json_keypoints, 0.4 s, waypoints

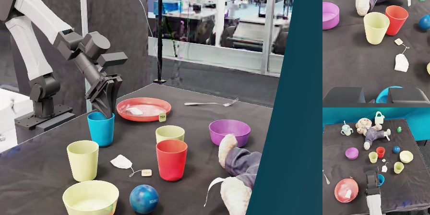R 302 -18 72, 77 -13 -63, -6 -99 12, 6. Camera 1081 -919 568, -52 77 -37, 83 56 0
{"arm": {"points": [209.7, -2.5, 147.5, 302.6, -4.7, 70.3, 301.0, -30.7, 73.6]}}

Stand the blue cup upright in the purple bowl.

{"arm": {"points": [211.0, -2.5, 189.2, 304.0, -6.7, 112.8, 302.9, -26.5, 115.2]}}
